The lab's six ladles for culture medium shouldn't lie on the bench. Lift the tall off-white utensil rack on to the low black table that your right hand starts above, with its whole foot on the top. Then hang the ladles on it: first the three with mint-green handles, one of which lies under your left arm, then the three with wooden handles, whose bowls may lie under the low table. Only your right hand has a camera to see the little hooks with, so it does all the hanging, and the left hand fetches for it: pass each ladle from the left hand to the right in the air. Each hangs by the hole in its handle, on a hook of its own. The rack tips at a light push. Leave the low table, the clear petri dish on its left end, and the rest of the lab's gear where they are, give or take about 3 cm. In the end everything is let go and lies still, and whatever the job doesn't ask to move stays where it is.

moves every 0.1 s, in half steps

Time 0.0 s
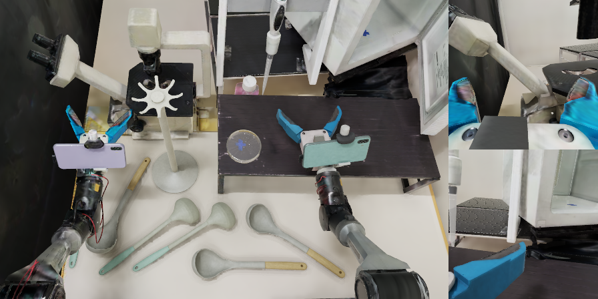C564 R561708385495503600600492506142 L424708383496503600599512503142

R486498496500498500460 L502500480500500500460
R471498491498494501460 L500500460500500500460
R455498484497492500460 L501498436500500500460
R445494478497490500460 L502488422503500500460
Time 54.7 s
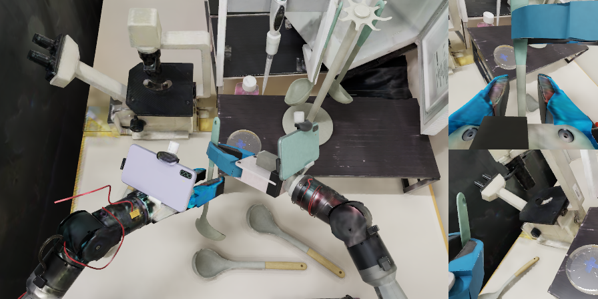C564 R497674336429531563568553551007 L499687325561556557579468448039

L444486456494500508500
L444506461491500511500
R509486508503502500494 L444530471488500513500
R520476514508504501494 L445544478487500516500
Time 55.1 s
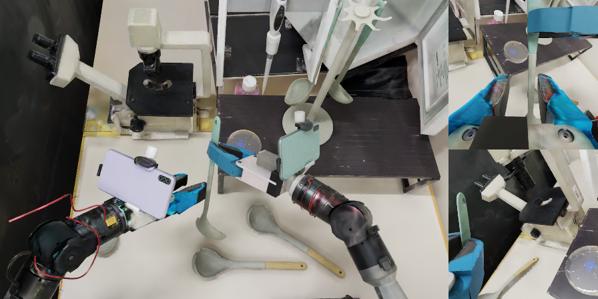C564 R497673337429531563568552551007 L489686321557559557581469451039

R532464525513508500494 L446556486487500519500
R537458529514510498494 L446564488486498520500
R543450529516510500494 L444574490484498521500
R547446531517512499494 L443580491481498521500
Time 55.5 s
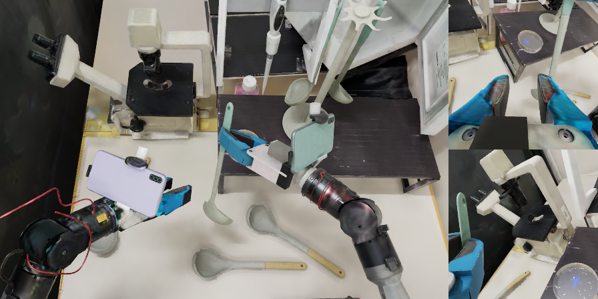C564 R504667342433526570572548551007 L480692321550566556585474455039

R547444531520512499494 L440584494483500523500
R547442531520512499494 L441588495481500524500
R548438532520512499494 L444592493480500522500
R550434534520514499494 L445594494478500521500
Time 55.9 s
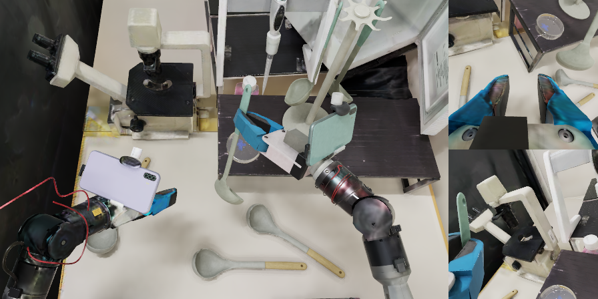C564 R512658349439518577576542550007 L471702322542573553589480458039

R548436535518514500494 L440596494477500522500
R548440538518514500494 L438596495477500522500
R552442543518514500494 L437596493477500522500
R555440543518514500494 L435594492477500522500
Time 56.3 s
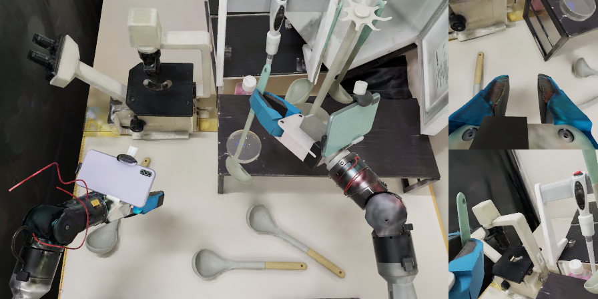C564 R518649353443511582579537549007 L463712324534580549591485462039

R555440543518514500494 L437594491477502522500
R553440541518514500494 L437592491476502521500
R552442540517514501494 L436590489477502519500
R554442538517514501494 L434588490477502519500
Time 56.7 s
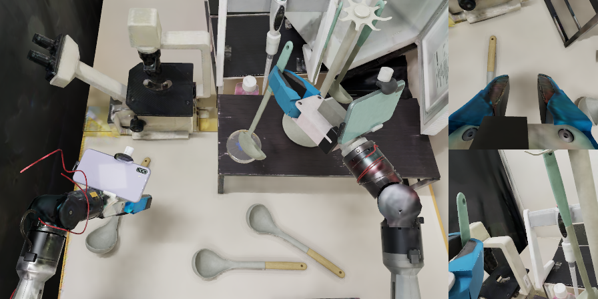C564 R528638361450502587583532547007 L452724325525588541593491464039

R555446540516516500494 L435586492479502518500
R556448539516514500494 L437584493479502518500
R555456537513512500494 L438582495480500517500
R551466533511510501494 L443576491482502516500
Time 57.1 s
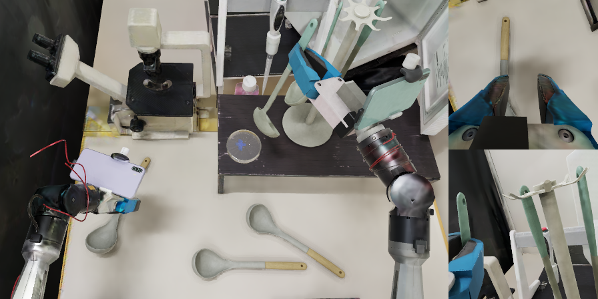C564 R536631367456495590586529543007 L443734326518592535594495466039

R532480520507506499494 L457560489485502510500
R522494513 L464552489487502509500
R519502510 L468546487487502509500
R518506509 L470546486485502507500
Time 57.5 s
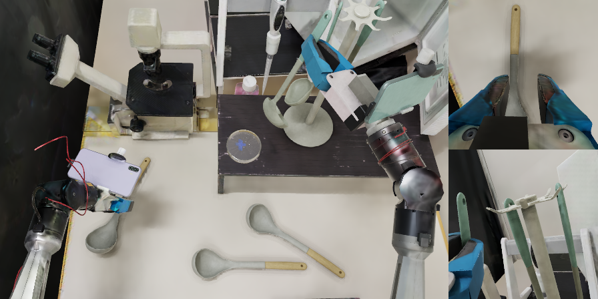C564 R542629371460492591587527541007 L437741327513594531594499467039

R514506507 L473542484485504507500
R505504503 L482534481488504505500
R501502502 L484532482490504503500
R500502500 L484532482490502503500
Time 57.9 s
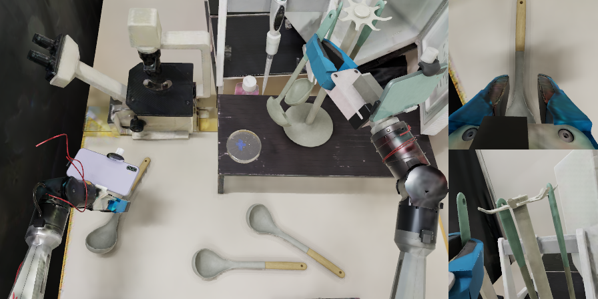C564 R544629372460492591587527541007 L434743327511595529594500466039

R500502500 L484534482488502505500
R501502502 L484534482488502505500
R501502502 L482534481488502505500
L486530480490502503500
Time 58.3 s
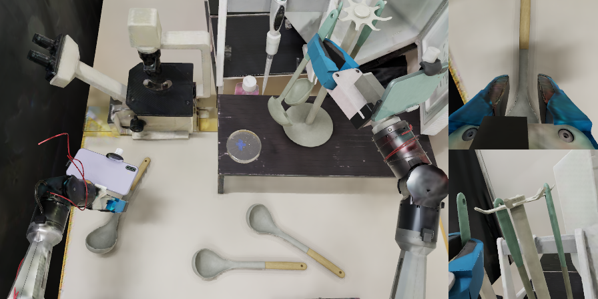C564 R545630372460492591587527541007 L432746328509596528594501467039

L490526479490504503500
L493522480490504503500
L495522478490504501500
L496520480490504501500
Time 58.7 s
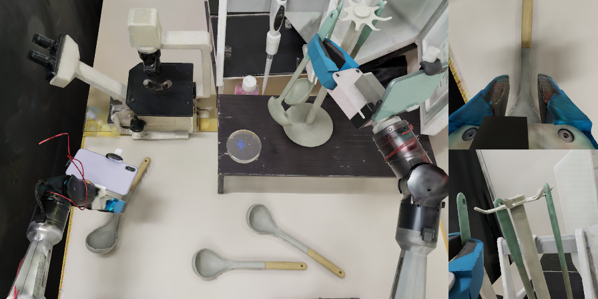C564 R544630372459492591587527541007 L431746328509596528594501467039

L496518480490504501500
L499516480492502499500
L500512482493502501500
L501508486
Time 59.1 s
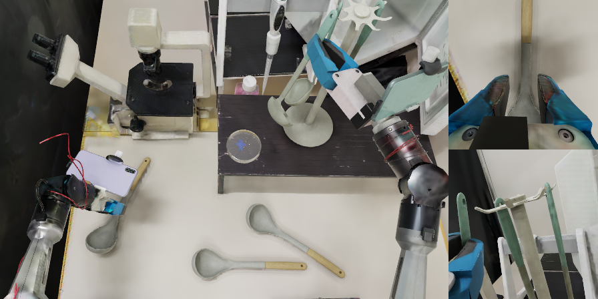C564 R544630372459492591587527542007 L431748326508596525594501466039

L502504490
L500502494
hold
hold
